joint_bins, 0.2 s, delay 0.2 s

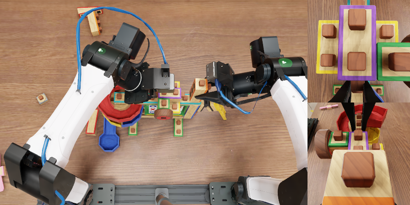R joints 2 86 72 -69 -59 -81, 269 -95 256, 3 86 -52, 100 -4 -1, 31. L joints -26 95 88 -71 27 62, 271 31 229, -3 -50 -87, -100 3 1, 13. Camera 26 42 910, 31 -2 -95, -1 -100 2

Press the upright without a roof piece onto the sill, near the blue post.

133 126 125 137 128 137 0 128 128 128 128 128 128 0
